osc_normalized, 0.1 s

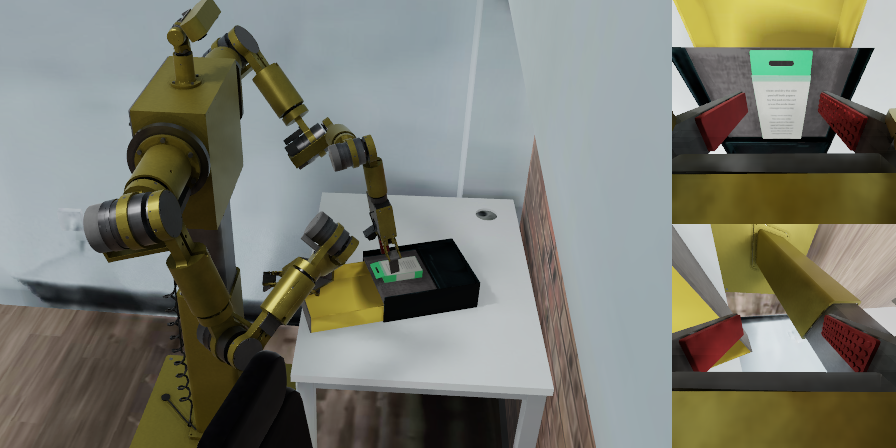R 205 -78 93, -51 45 -73, -86 -30 41, 81. L 469 55 106, 17 6 -98, -34 94 0, 76. Camera 492 -1562 1324, -8 82 -56, 99 10 0

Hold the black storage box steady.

[0.000, 0.000, 0.000, 0.000, 0.000, 0.000, -1.00, -0.003, -0.002, 0.032, 0.006, -0.004, 0.001, -0.74]
